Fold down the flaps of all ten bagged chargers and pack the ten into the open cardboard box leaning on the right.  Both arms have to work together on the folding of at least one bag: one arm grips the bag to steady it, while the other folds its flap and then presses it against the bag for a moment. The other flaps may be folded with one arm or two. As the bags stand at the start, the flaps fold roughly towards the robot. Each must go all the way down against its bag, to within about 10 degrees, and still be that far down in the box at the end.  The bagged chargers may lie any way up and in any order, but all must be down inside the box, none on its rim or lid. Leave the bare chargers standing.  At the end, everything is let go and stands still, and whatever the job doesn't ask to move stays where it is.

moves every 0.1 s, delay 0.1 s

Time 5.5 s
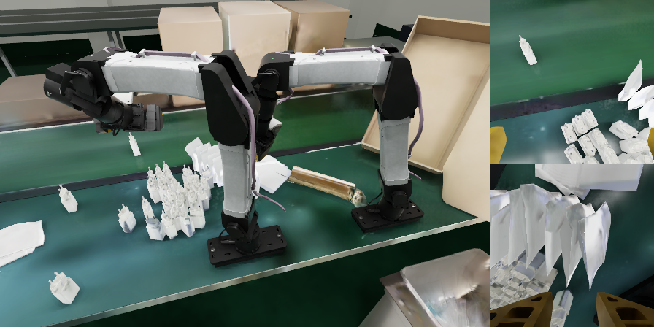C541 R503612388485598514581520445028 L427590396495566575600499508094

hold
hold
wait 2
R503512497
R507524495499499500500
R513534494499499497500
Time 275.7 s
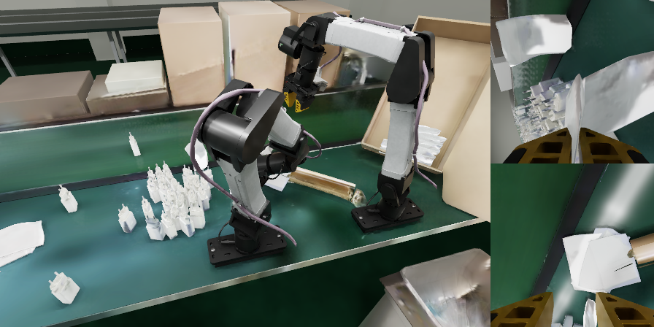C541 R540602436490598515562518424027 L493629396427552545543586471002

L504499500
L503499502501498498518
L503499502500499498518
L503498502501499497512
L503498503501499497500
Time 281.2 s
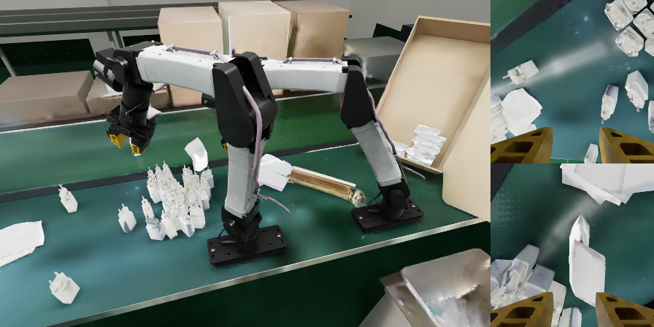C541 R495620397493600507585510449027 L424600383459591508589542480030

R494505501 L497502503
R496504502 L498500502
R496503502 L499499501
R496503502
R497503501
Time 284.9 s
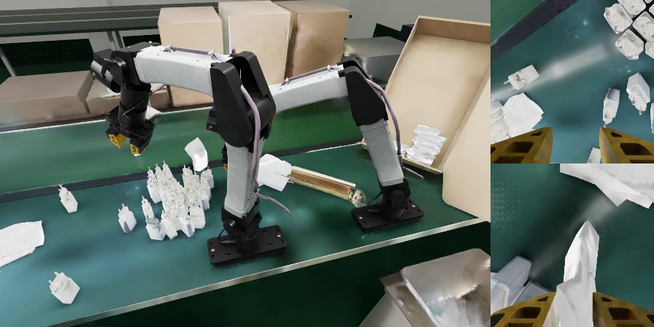C541 R493637396484598512585519450021 L424601384461591510589541478030

hold
hold
R500501500500499499479
R500501500500499499479
R500501500500500499487
R499501500500500500487
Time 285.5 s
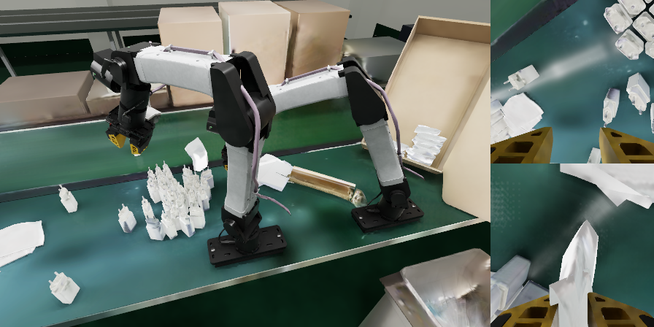C541 R493637395484598512585519451014 L424601384461591510589541478030

R499501500500500500487
R504487504
R507473508
R504472509
R502463515501501506490 L504501509500501500500
R509458521501502506490 L509501517499503499500
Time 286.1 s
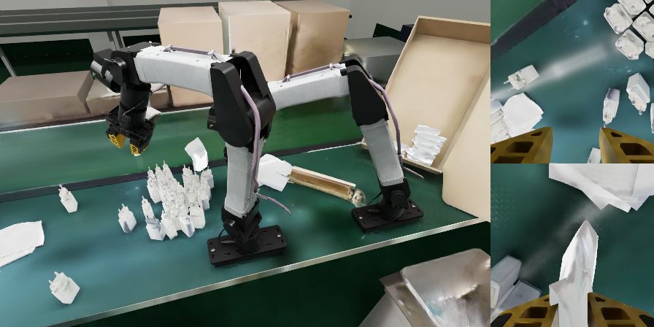C541 R496634395489599511587515452014 L424601384461591510589541478030

R516453527501503506490 L513501524499504498500
R509460522501502507490 L511502520499504498500
R512467522502504506490 L513505520498505496500
R519473523503506505490 L516506522496508494500
R527473527503508504490 L519507528496510493500
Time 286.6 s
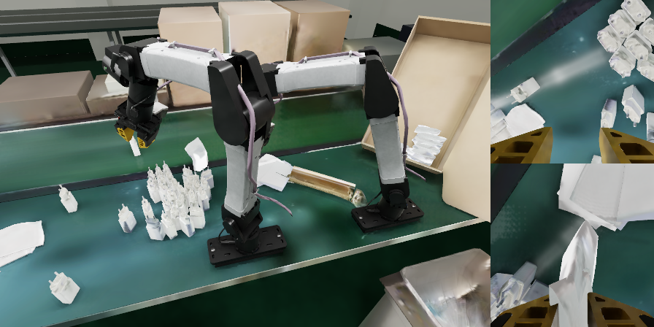C541 R502622402487598513585518450014 L427600391462592512588539474030

R525479523503507503490 L514506523497508495500
R529485523504510502490 L514506522497508495500
R533492523505512501490 L517506522497509495500
R537493526506515501490 L519507525497510494500
R538490528507517502490 L519508525497510494500
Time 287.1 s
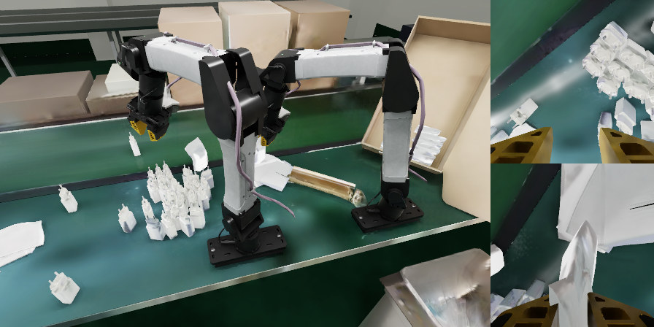C541 R513616410487597518579522443014 L433601400469594512586534462030

R540490528507518503490 L519508524497510494500
R539492527507519503490 L519509523498510493500
R541493525507519502490 L519508521498509493500
R542494523508519502490 L518509521498509493500
R542495522508519502490 L518508520498509494500
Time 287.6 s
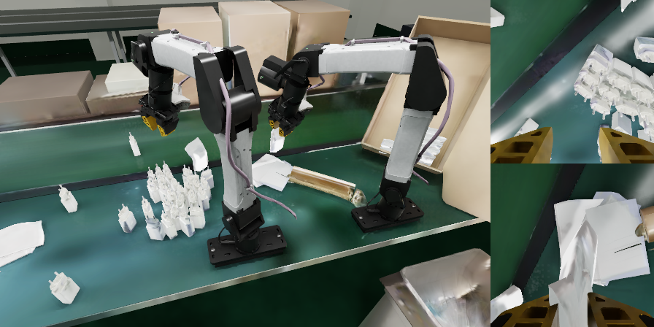C541 R528613419489595529566529431014 L438603408475596512584528453030

R543494521508519502490 L518508519498509494500
R544494519508520502490 L518508517498509494500
R543495518507519502490 L517508516498509494500
R544494516508519503490 L517509515498509494500
R546495515508519502490 L517509515497509494500
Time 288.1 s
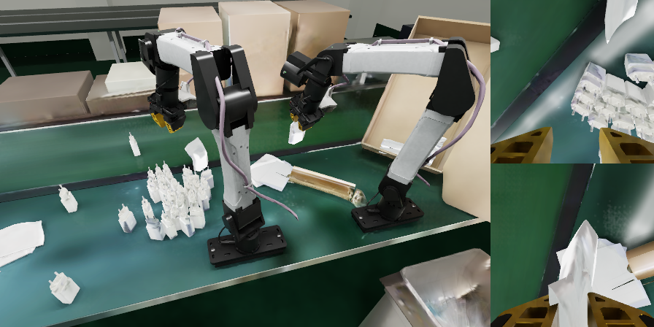C541 R545611425495592539550537421014 L442604414480597512581524446030

R545495513507519502490 L516508514497509495500
R545494513507519502490 L516508514498508495500
R546495511508519502490 L515508513498507496500
R545495510508519502490 L515508512498507495500
R545495508508519501490 L515508511498507496500
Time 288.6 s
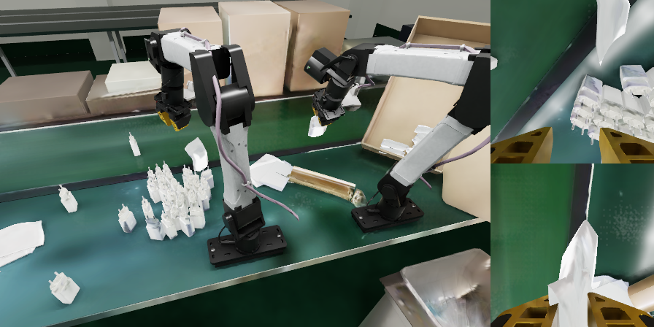C541 R562608429502588548531545416014 L446606418483598512579521442030

R546495508507519501490 L515508511498506496500
R545496507507518501490 L516508511498505496500
R546495506507518501490 L516509512498504496500
R546495505507518501490 L516509512498503496500
R545496505507517501490 L515509511499502497500
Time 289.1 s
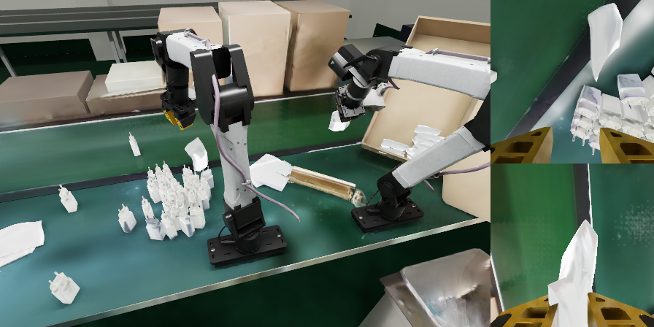C541 R579605431512583554512553416014 L449607422485598512576519438030

R545496504507517501490 L515509511499502497500
R546496503506517501490 L515509511499502497500
R544496502506516500490 L514510511499502497500
R544498501506515500490 L511509508499501497500
R545499501505515500490 L508508505499501498500
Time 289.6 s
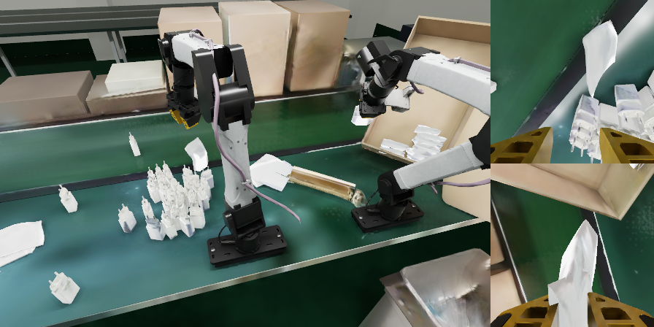C541 R597601432523578559490562422014 L452608425486598512576519438030

R539501500504512500490 L507507504498501498500
R536504501503511501490 L507507503498502498500
R537508501503511501490 L507507503498502498500
R526508501502508501490 L507506503498502498500
R523512501502507502490 L506506502498502498500
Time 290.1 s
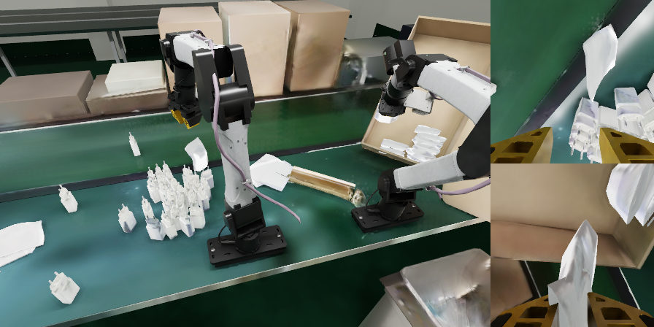C541 R615600433536573559475568431014 L453609426486598512576519438030

R526514503503508503490 L504504501
R528520503503508503490 L502502500
R525523504502507502490 L502500499
R519526504501504502490
R516526504500504503490
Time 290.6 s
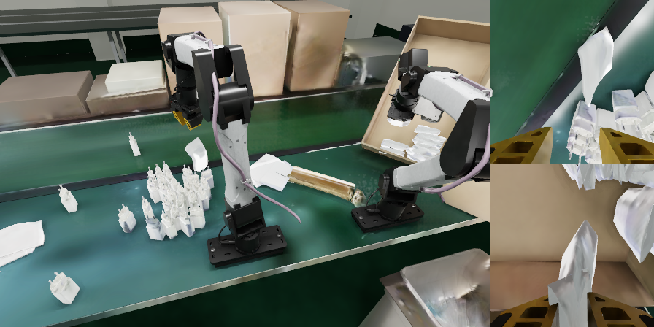C541 R626605434543569558465572440014 L454610426487599511576517437030

R512527504499503503490
R510527505499502503490
R508527504
R507526503
R505526503498500502490
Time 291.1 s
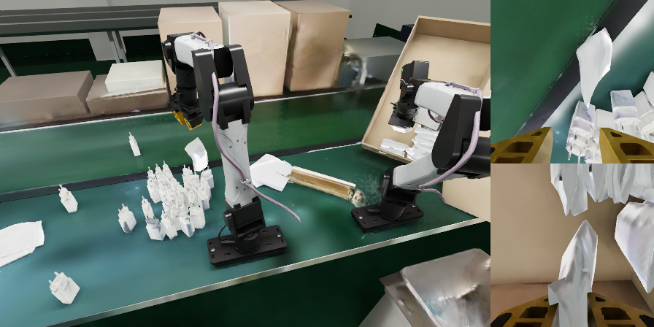C541 R631613436546568558462573444014 L454610426488599511576516437030

R505525504
R503520502498500502490
R503519501498500502490
R503517502
R503519502
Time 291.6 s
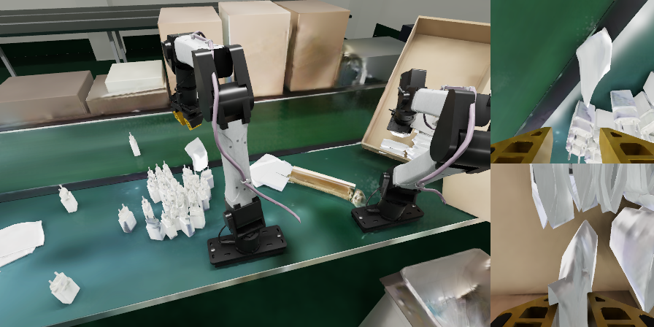C541 R633618438546568557462574444014 L454610426488599510576516437030

R502516501498499503490
R502515500498499503490
R502515501
R501517501
R501518501
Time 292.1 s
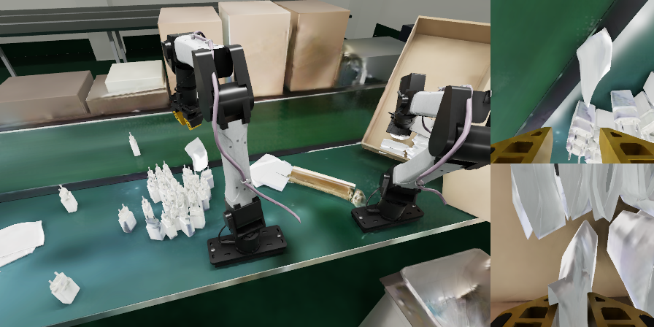C541 R634622438546568557461573444014 L454610426488599511576516437030

R501515500
R501512500
R501509500
R501508500
R501508499
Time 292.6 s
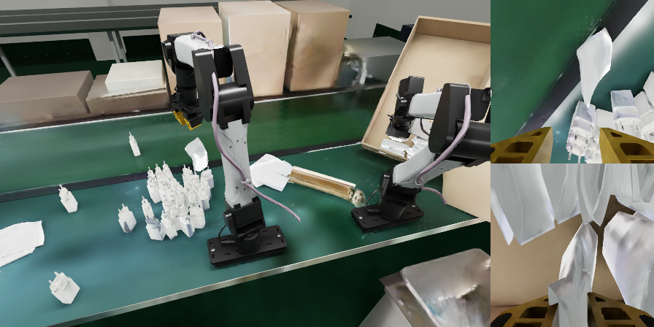C541 R634624439545568557461573443014 L454610426488599511576516437030

R501508499
R499507499
R499504500
hold
hold
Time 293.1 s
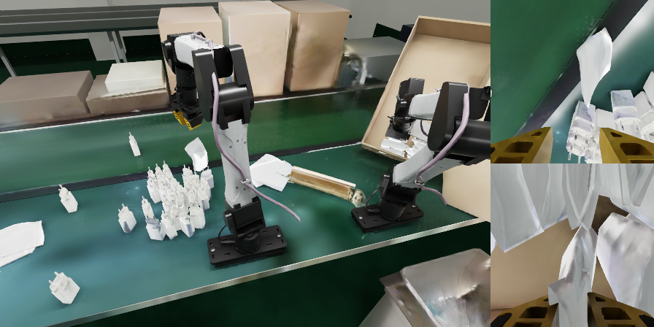C541 R634626439544570556460572443014 L454610426488599511576516437030

hold
hold
R500500499500501500514 L507514501500501499509
R500500499500501500509 L513527502499502498509
R493488493500501500506 L514535499498501498505
R486476487 L511533494497500498500
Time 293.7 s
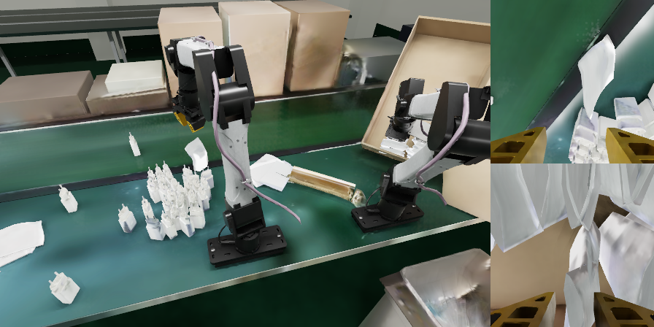C541 R634626438544571556460571442023 L456614428488599512574517435039

R489471491503501499500 L505522493
R485458502506498497500 L504517493
R478457504502494497500 L503516494
R471456504500490498500 L503518493
R481461506503494498500 L504514493
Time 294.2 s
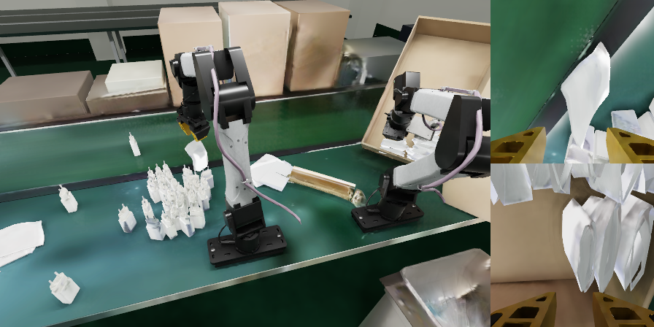C541 R625620433539576553464565433023 L457622428488599511573516434039

R480467509502493498500 L504514493
R474473511498490498500 L504516494
R468475516496486499505 L504515493
R466478518496485499505 L504513492
R465481518496485499500 L504509493
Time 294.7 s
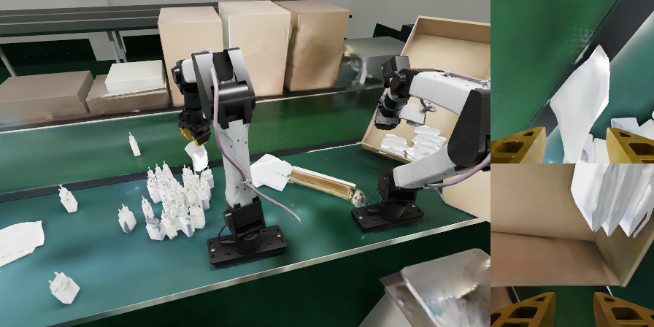C541 R615613435531578554475561425024 L457627428488599511573516434039

R463483519495484499500 L504507494
R462484519495483500500 L503505494
R460485518495483500500 L503505494
R459485516495483501500 L503505494500498499481
R458485516494483501500 L502504495500498499481
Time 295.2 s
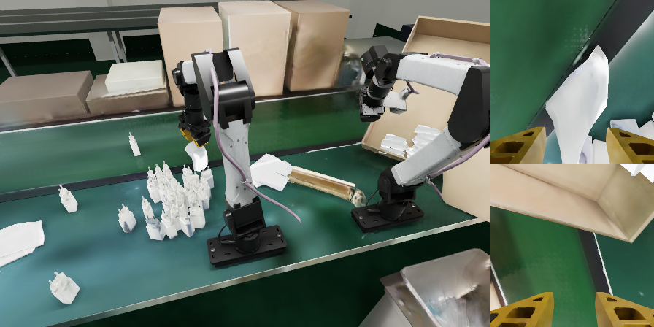C541 R600611442520585549494551414027 L458628427489599510573515434035

R458485515495483501500 L502501496500498499471
R456486515495483501500 L501498498501498500480
R456486512495483501500 L501499498500499500493
R456486511495484501500 L501502497
R456486508495484502500 L511491496
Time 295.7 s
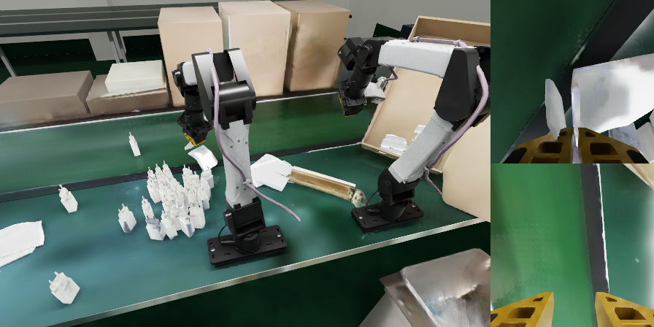C541 R584609447510590542513541410027 L458628427489599510574515435001

R455486506495484502500 L521481494
R456486503495485502500 L532479493501498500500
R457486501495485502500 L536478494504496502500
R467488500497489502500 L528485494503495502500
R467488497497489502500 L526493485501493501500
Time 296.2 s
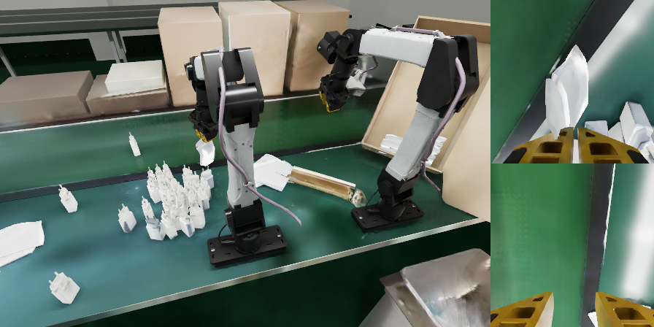C541 R569606448502594534530532410027 L469623425490599510574514434001

R465488493496488501500 L525498478500491501500
R462488490496486502500 L525497473500491502500
R463489489496487502500 L522495474501491502500
R468489488496488502500 L517496474500491502500
R470489488496489502500 L515498474500491502500
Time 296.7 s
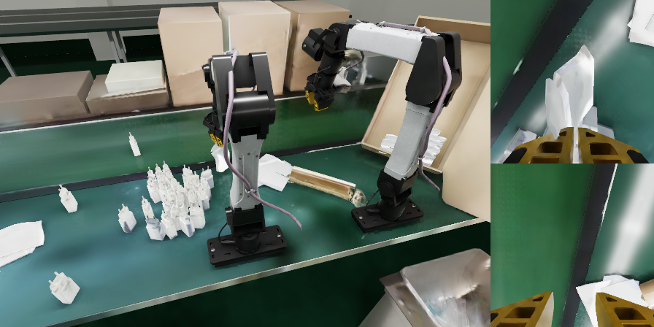C541 R558604445497596527543526414027 L481622416490599509578513439002

R472490488496489502500 L512499476500492502500
R473491488496490502500 L511499477500493503500
R475492489497491502500 L508499479500494503500
R477493489497491502500 L507499480500494503500
R477493489497492502500 L505500481500495503500
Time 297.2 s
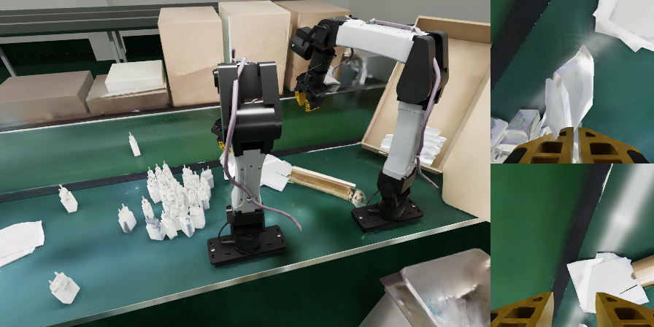C541 R549603441494598521553521418027 L488622407490599509582514445002

R477493489497492502500 L504501482500496502500
R477494490497492502500 L503503482499497502500
R477494490497492501500 L503504483499497502500
R482495493498494501500 L502508485499498502500
R487494495500496502500 L501510487500498503500
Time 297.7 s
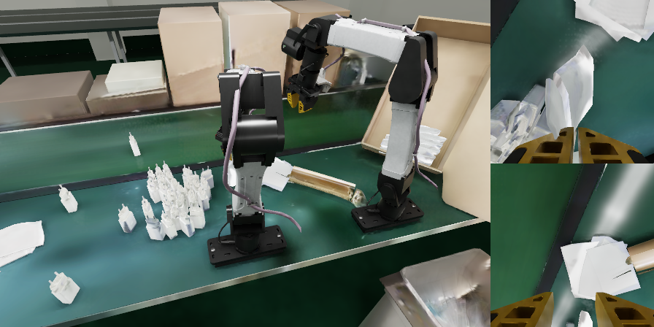C541 R542603437492599515560517422027 L491624401489599508584513448002

R493494497500497502500 L499513491500499503500
R494494497 L498512495
R495494497 L496509497
R495494497 L496505499
R495494498 L496501500
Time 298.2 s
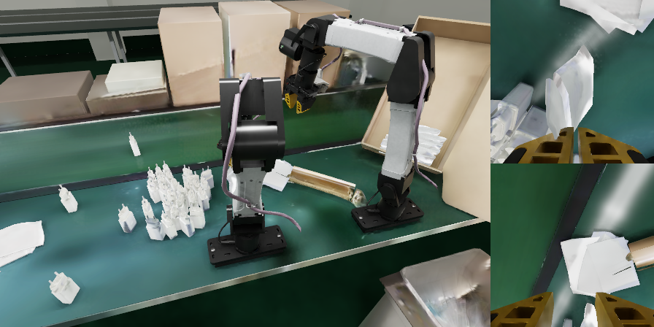C541 R541603437491599515562517423027 L492629397489599507584513448002

R496496499 L497501499505499509500
R498498500 L498501499509499516500
L499501498511499520500
L497501498512497522500
L495502499513496523500
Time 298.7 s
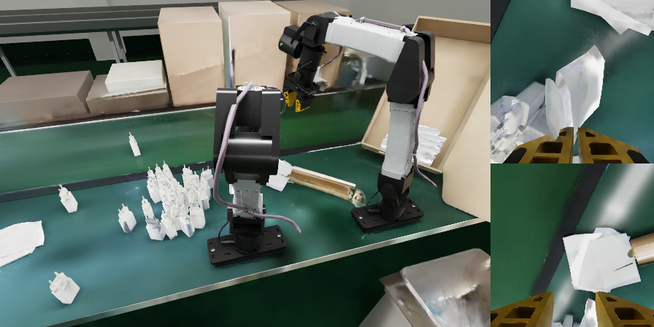C541 R540601436490598515562518424027 L493628397474595518579532447002

L494502499514495523500
L494502498514494523500
L494502498514494523500
L494502498514494523500
L493502498515495523500
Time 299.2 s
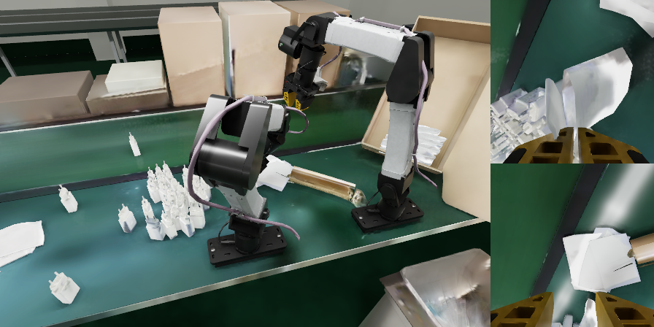C541 R540602436490598515562518424027 L494628397448578534564562455002

L493502498515495524500
L493502498516495524500
L493502498511495517500
L493501498508496509500
L495500498504497503500
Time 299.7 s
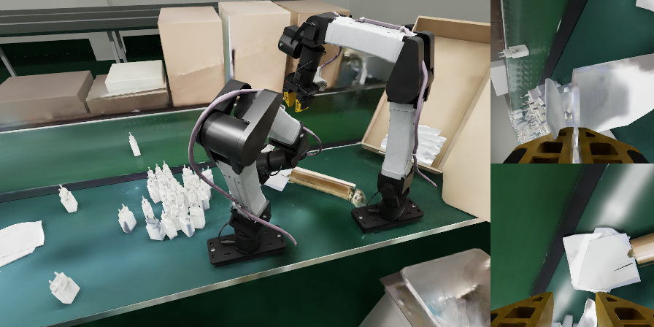C541 R540602436490598515562518424027 L494629397429555545545584469002

L496500498501499502500
L497500499
L497500499
L497500499
L498500499
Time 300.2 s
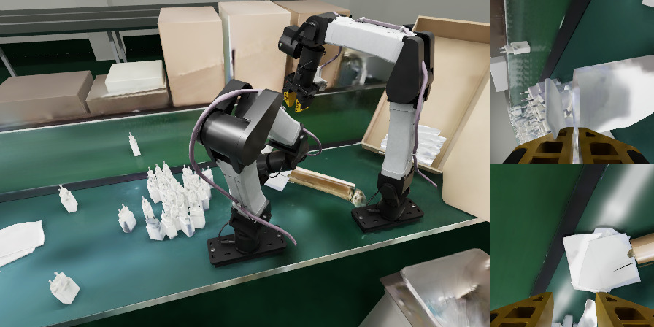C541 R540602436490598515562518424027 L493629397428554545546584472002

hold
hold
hold
hold
hold
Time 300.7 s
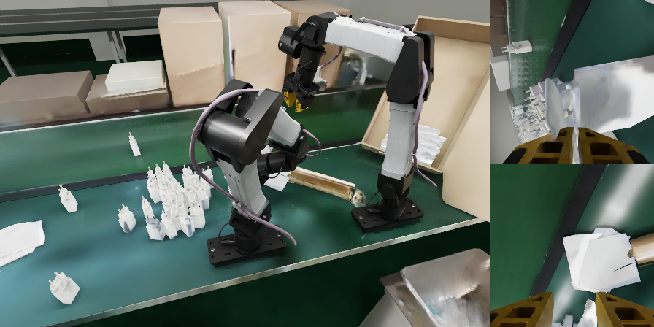C541 R540602436490598515562518424027 L493629396428553545544585472002

hold
L500499500500500501518
L500499500500500501518
L505495498501500500512
L509491496
L517486495503499498500
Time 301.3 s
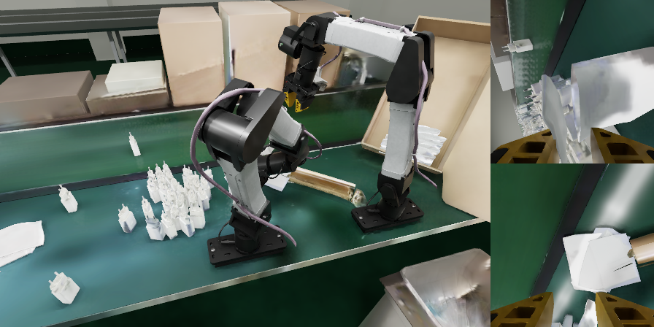C541 R540602436490598515562518424027 L493629395426552543541585468018

L525482496506498495500
L520471501509497492500
L510463503510495491500
L506470505509496491500
L498471506508496490500
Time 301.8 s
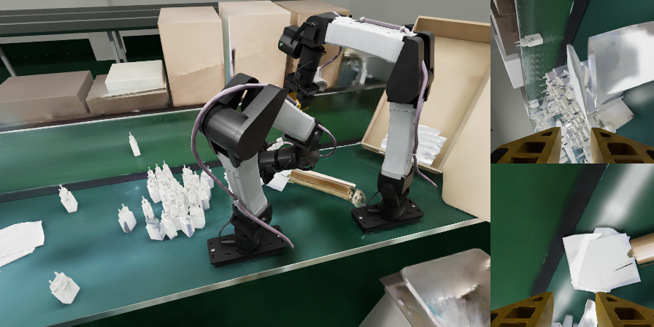C541 R540602436490598515562518424027 L496620391425550543538586466018

L488470503505496491500
L480468502502496490512
L477469502499497490512
L475473502497498491506
L475476502496500491500
